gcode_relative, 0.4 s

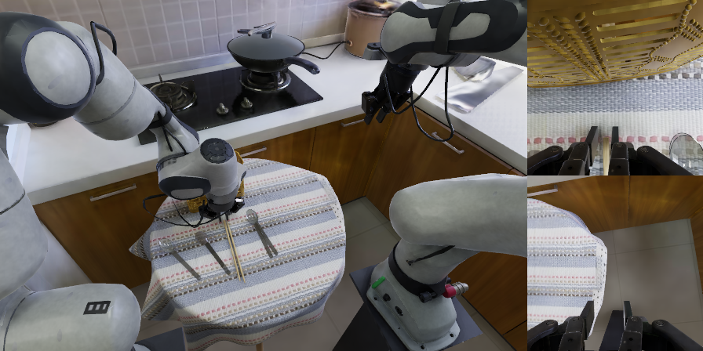R 349 -398 304, 15 8 -99, 1 -100 -8, 35. L 360 47 22, 22 0 -98, -1 -100 0, 18. Camera -197 92 791, 65 -21 -73, -30 -95 0

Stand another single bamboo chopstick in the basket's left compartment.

T1 G91 G1 X0.0 Y0.0 Z0.0 A0.0 B0.0 C0.0 S34.6
T2 G91 G1 X0.1 Y2.7 Z-6.8 A0.0 B0.0 C0.0 S18.4
